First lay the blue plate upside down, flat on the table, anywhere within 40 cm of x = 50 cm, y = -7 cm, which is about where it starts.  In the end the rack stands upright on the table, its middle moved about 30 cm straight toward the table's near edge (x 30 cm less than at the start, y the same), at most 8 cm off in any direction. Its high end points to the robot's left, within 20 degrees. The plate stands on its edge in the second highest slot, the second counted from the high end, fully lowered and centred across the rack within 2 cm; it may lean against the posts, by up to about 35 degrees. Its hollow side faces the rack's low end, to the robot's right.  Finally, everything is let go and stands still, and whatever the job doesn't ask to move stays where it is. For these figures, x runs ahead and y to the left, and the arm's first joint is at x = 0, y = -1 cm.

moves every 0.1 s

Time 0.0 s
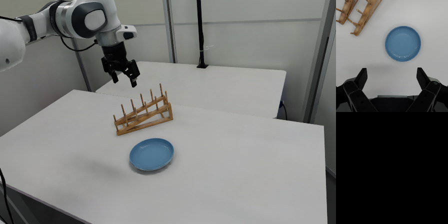C532 R448599456503599511583504445090e380550350

R508512498501498503492
R516524495501496506492
R524535493502494508492
R522530495502495507500
R523531496503494507493
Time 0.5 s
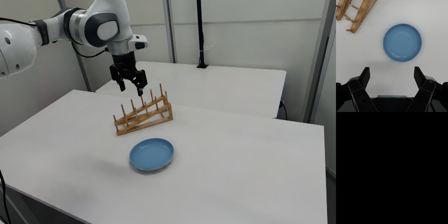C532 R454608453496599511585509448082e382551351

R522531497504493508493
R524534497504492509493
R520526498504494507500
R522528498504494507492
R523530498504493507492
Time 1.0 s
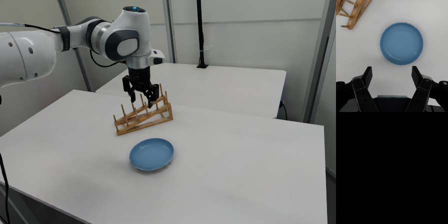C532 R460619450486598512586518453075e387553355

R526533497504492508492
R522525499503494506500
R524527500503494507492
R525527501504493508492
R528530500504492509493
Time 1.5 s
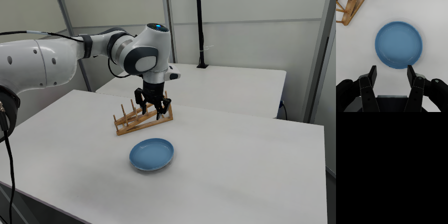C532 R468632448476596514587528460059e394557359

R523523499503494507500
R524524498503493508492
R524525499503493509492
R527528498503492510492
R523522499502493508500
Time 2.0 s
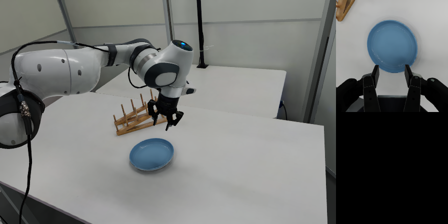C532 R476644445466593514587537466051e404563364

R525525499502493508492
R525526499503492509492
R527529499503492510492
R523522500503493508500
R523526501503493508493
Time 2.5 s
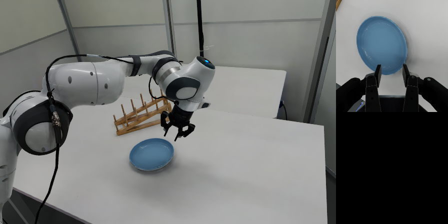C532 R483654442457589513585545472043e414573369

R521528502503493508493
R519529502504493508494
R516522503503494506500
R508519505503496504500
R500514507503497503500
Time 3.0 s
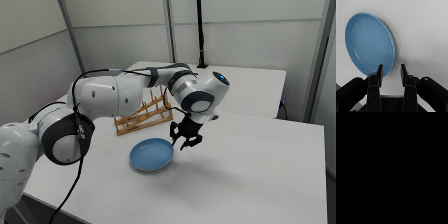C532 R488667441450586511583552477037e423584372

R494511508503498502500
R494509508503498501500
R495509506503498501500
R495509505
R496509505
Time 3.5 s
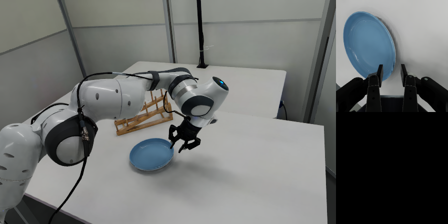C532 R486671442447584511582554479037e424586372

R496509505
R495509505
R495508505
R496505505
R498502505
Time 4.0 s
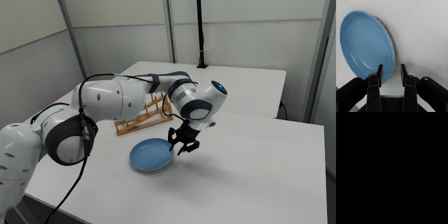C532 R485674442447584511582554479037e423586373

R499499504
R499498504
R499498504
R499498504
R499498503
R499498501
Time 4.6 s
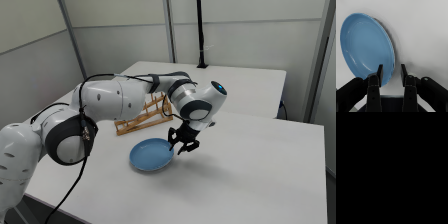C532 R485674443447584512582554480037e423586373

R499498500
R499498499
R499498499
hold
hold
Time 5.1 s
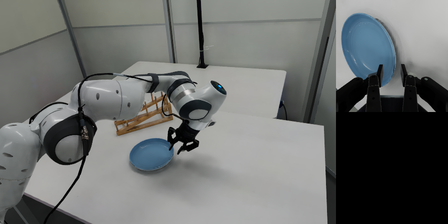C532 R484674443448584513582554481037e423585373

hold
hold
hold
R497508501
R494515503
R491520504
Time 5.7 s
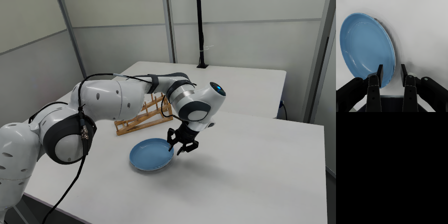C532 R484676444448584513582554481037e423585373

R489522504
R490520504500500500494
R491517503500500500494
R493513502500500500479
R496510501500500500485
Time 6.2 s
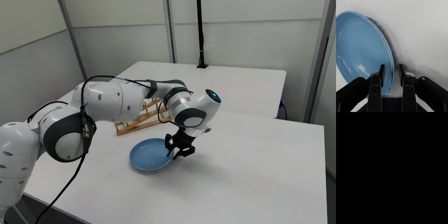C532 R480683445448585512582553480024e422585374

R498506501500500500470
R498504501500500501483
R499502501500500501485
R500502501500500500494
R500502501500500500494
R500502501500500500494
R500502501
R500502501
R500502501
R500502501
R497485501501499495495
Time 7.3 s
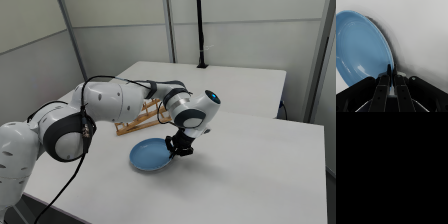C532 R480684445448585512582553480006e420583374

R495468502502498490495
R478456504502496484495
R460447503502494479495
R442445500502493476495
R430445497501493475495
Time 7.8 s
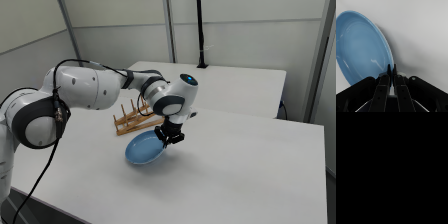C532 R475673451463592514591539486006e410571372

R445460490500496482495
R445462488501497481495
R447463489501497480495
R442460493502497476495
R434454498502496475495
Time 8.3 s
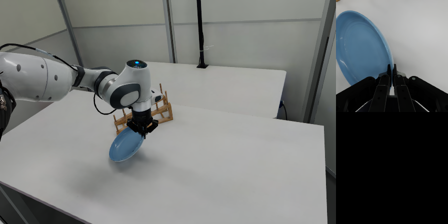C532 R451659454490598515599511495006e386554357

R431451499503496474495
R433450497504496473495
R443456494504497475495
R452462491504498477495
R463469490504498480495
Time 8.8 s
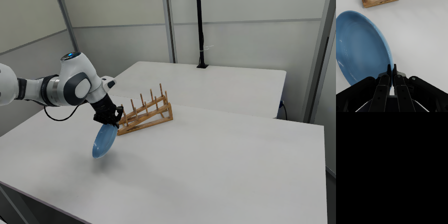C532 R426644456518597519598481503006e370548339

R467473490504498480495
R467474490504498479495
R472477491504499482495
R470478488505499480495
R469477485505498479495
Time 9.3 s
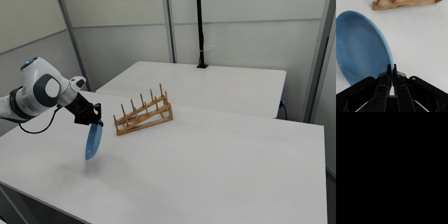C532 R411639454537590523591460508006e360548327

R476480486505499481495
R475481482505499480495
R475482480506498478495
R482483482505499481495
R481485478506499479495
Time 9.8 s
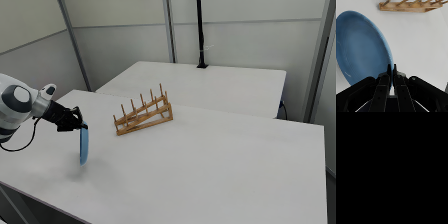C532 R399638449553580528581442512006e351550318

R481486475506498477495
R485486478506499480495
R484488474506499479495
R483487471507499477495
R485487474506499479495
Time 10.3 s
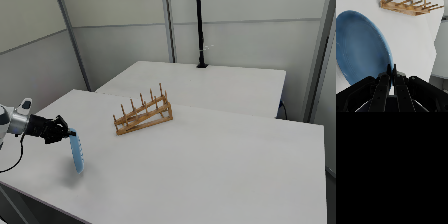C532 R388640440568565535564425515006e341557306

R481487471507499478495
R479486470507498476495
R481485473507499478495
R479489471507498478495
R480491471507498479495
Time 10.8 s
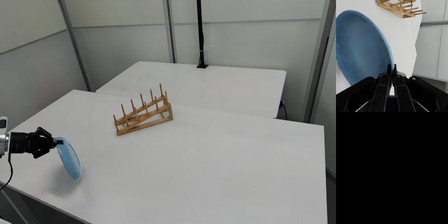C532 R378640431579545542544411514006e335565293

R480493473506498480495
R487493480505500485495e506508484
R489493484505500488495e507503491
R490493487505501490495
R488493489504500490495
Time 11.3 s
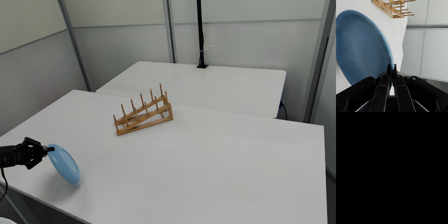C532 R373641423583531546528405512006e336569286

R487493490504500491495
R488493492504500492495
R488493493504500493495
R488492493504501494495e507493504
R488492493504501495495e508492505
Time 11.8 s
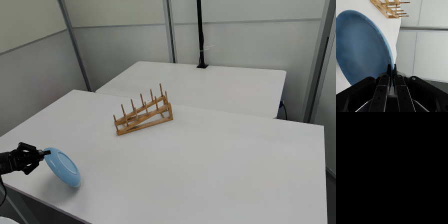C532 R371642420585523548520403512006e336570285

R487492493504501495495
R488492496504500496495
R490491498504500497495
R492491500503501498495
R493491501503501498495
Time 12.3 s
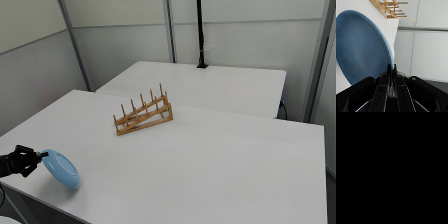C532 R369642419585521548517402512006e337570284

R493491501503501498495
R493491501503501499495
R493490502503501499495
R493491503
R495494503
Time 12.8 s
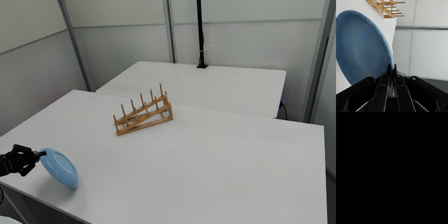C532 R368640419586518548516402509006e338569285

R498497502
hold
R502500500
R502500500
R502500500
R502500500
R502500500
R502500500
R502500500
R502500500
R502500500
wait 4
R501503500
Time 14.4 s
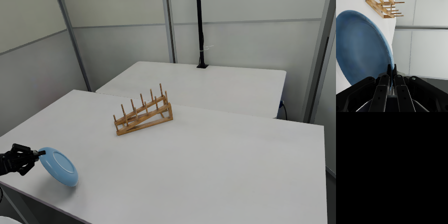C532 R367640419586518548516402508006e338568286

R501507501
R502510501
R501513502
R491514497500499500514
R481514493500498500505
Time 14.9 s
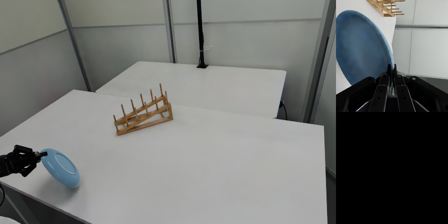C532 R368642419586518547515402509010e337568287

R471517487500498500515e505490511
R464519482500500501506e505488514
R459526477500501502517
R457532475499501503511
R466529479499502503510
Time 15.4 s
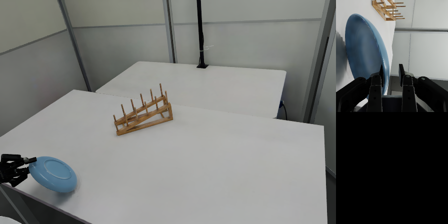C532 R357647414585516550514401508030e336566290

R470533480499502502508
R472537481499503502507
R476535483499503502507e482491530
R476539483498504503507e478494531
R477543483498504503506
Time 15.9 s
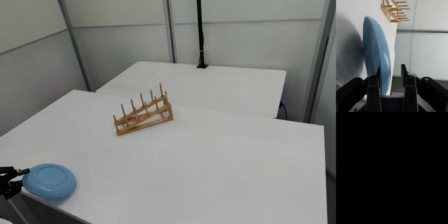C532 R349658410585515551513401508040e330566296

R480539484498504503506
R483541486499504503506
R485541487499503503505
R487538489499502503505
R489536492499502502505
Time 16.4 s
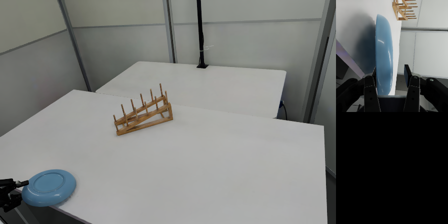C532 R345671407585517549514401509049e321568302

R491531495500502502505
R492528496501501502505
R493523497
R494520497501501502505
R494518497501501502505
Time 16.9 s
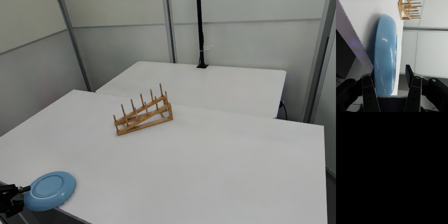C532 R345678406586517549514401509056e316573303

R495518497501501502505
R495518497
R495518497
R495518497
R495515497
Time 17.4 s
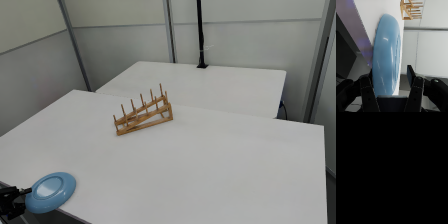C532 R345681406586517549514401509059e313575303

R495512497
R494510497
R494510496
R495508497
R497505498
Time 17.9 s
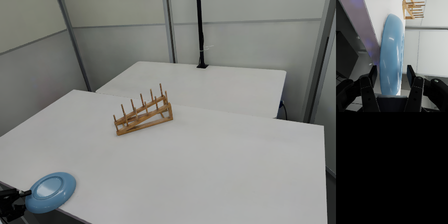C532 R344683405586518548516402508059e312577302

R499503500
hold
hold
hold
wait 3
R487499493
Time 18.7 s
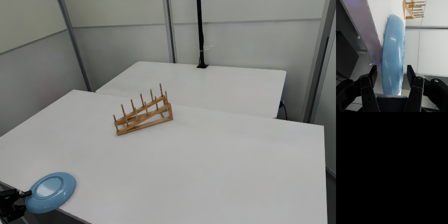C532 R343684406586518548516402508059e311578302

R474499487
R462498481
R457496477
R466473485502506503500
R478450495505512508500
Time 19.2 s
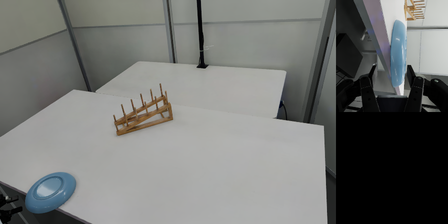C532 R331683402586519548519402505059e312577301

R490433504507516514500
R498427506506519518500
R511434508505520520500e550450521
R521442511505519520500e549455520
R531456514505517518500
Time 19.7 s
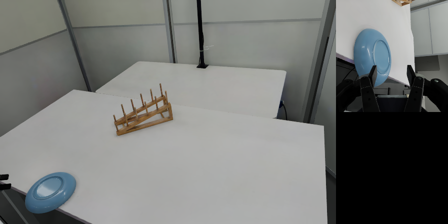C532 R330659408588534531540409486059e323566304

R537467515505515515500
R541476515505513512500
R543482516505511510500
R544485519505510510500
R544487521505509510500
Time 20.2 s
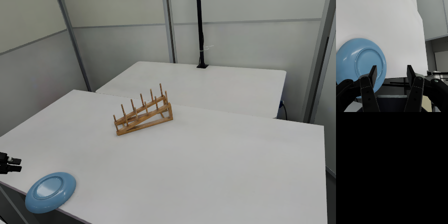C532 R344648416586549518552420471059e330561306

R535491516504506507500
R535490516504506507500
R536489517504506507500
R541487520505507508500
R535489517503505506500
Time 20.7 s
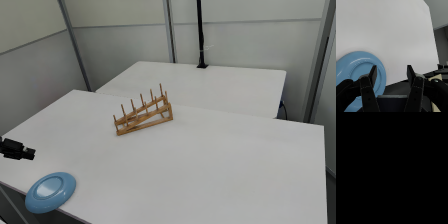C532 R355644423580558512557430458059e333559308

R537490518503506506500
R539490520502506506500
R543488523503507508500
R535490519501505506500
R535490521501505506500
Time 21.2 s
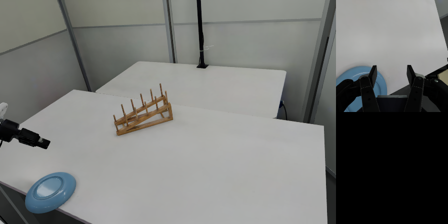C532 R368639431575566508559440446059e334557312

R534492524501505507500
R537492528501506509500
R531496522499504507500
R532499524499504508500
R532501527499505508500
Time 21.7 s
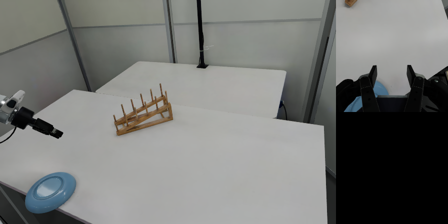C532 R379635439569572506558449437059e335555319

R536500531500506509500
R530501525499504507500
R531503527500504508500
R532505529500504508500
R536504533501505508500
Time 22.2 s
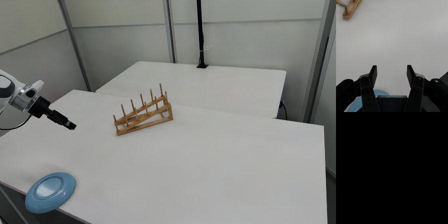C532 R390634448562578504557458430059e341552329

R529505527500503507500
R530508529500504507500
R530510531500504507500
R534510535501505508500
R528511530500504506500
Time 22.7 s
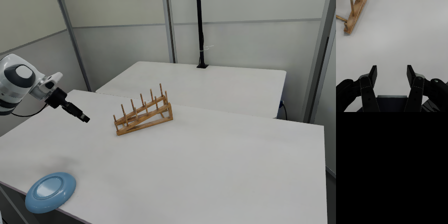C532 R401633458556583503555465424059e350549339

R529513532501504507500
R529514534501505507500
R531514537501506508500
R526514531500504506500
R527515532500505507500
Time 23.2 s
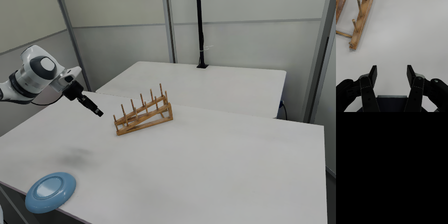C532 R411634469549587504553474419059e365549349

R528515532500505507500
R531514534500506507500
R525514527499505506500
R527515528498505507500
R529516530499506507500
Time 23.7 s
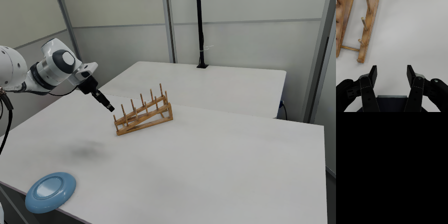C532 R421635479542591505549482415059e379553358

R533516534499507507500
R527516528498505506500
R526519529498505506500e534526536
R526520532498505506500e531529538
R529519535499506506500
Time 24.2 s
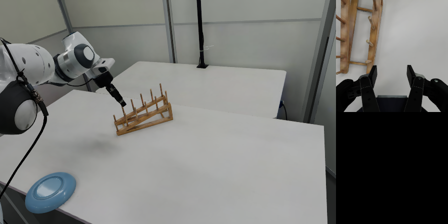C532 R433636490535594507543490410059e391559367

R522518528498505505500
R524519530498505506500
R526520531498505506500
R528519534498506506500
R524520529497504505500
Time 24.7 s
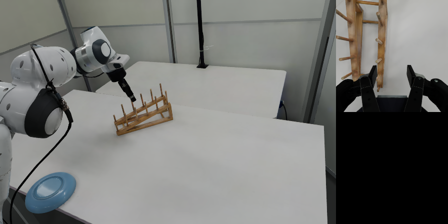C532 R443637500528596508536498407059e399568376

R521521528497503505500
R518521525497502504500
R516520522496501503500
R513519519496500502500
R511518516496500501500
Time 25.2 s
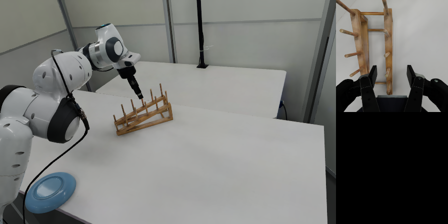C532 R450638508522597510530503405059e404578385

R508518513495499500500
R507518510495498500500
R506518509495498500500
R506518508495498499500
R506518508495498499500
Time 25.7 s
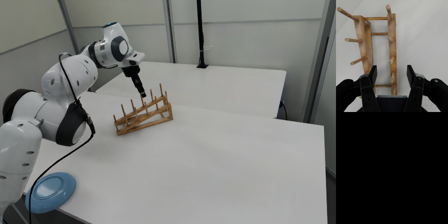C532 R453639511519598511528505404059e405584389

R504517506494498499500
R501517504494497498500
R499517502494497498500
R498517500494496497500
R499517499494496497500
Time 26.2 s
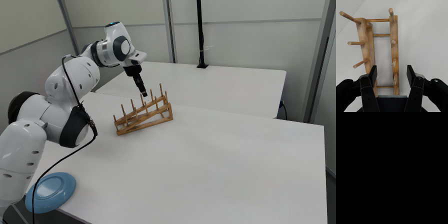C532 R454639513518598511527506404059e404588392

R499516498494496497500
R498515499495497498500
R498510500497498499500
R500505500
hold
